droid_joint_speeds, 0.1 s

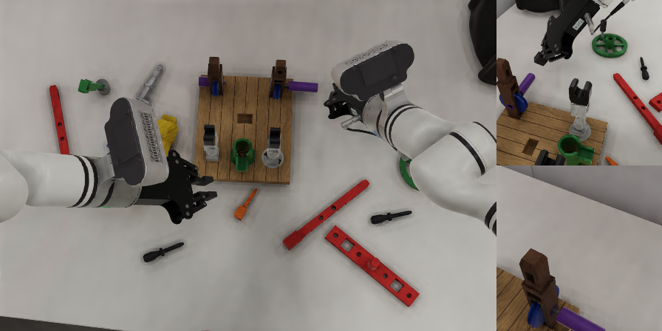R joints 48 102 -134 -54 -129 -29 191, 513 -86 51, 54 33 -78, 54 -84 2, 0. L joints -32 -72 142 95 88 30 -140, 325 91 114, 22 -61 -76, -94 -34 0, 15. Camera 105 10 1018, 27 3 -96, 10 -99 0

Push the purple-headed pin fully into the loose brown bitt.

[0.14, 0.24, 0.02, 0.21, -0.20, 0.01, 0.16, 1.00, 0.00, 0.00, 0.00, 0.00, 0.00, 0.00, 0.00, 0.75]
